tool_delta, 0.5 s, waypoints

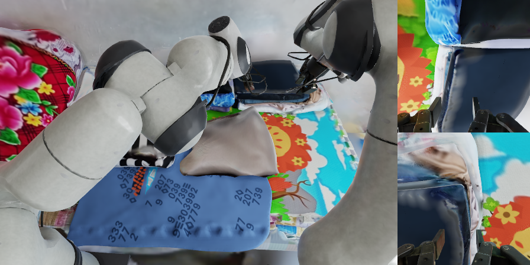R 404 624 819, -17 94 29, -7 29 -96, 48. L 212 624 846, 43 83 35, -15 -31 94, 48. Camera 772, 0 74 68, 100 -1 0

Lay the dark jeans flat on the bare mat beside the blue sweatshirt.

R504503539502502502499 L517494533501500503500
